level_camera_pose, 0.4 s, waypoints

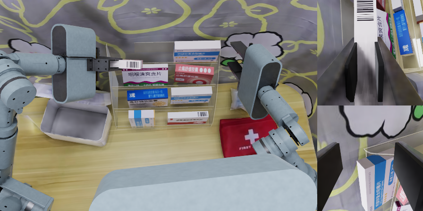R 204 718 399, -19 52 83, 0 85 -53, 53. L -110 682 354, 52 75 40, -4 49 -87, 15. Camera 1020, 0 94 34, 100 0 0
R551680350481552583500585447053 L473671339552575540496549413015

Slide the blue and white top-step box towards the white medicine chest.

R550680352481552583501585447000 L473671339552575540496549413012
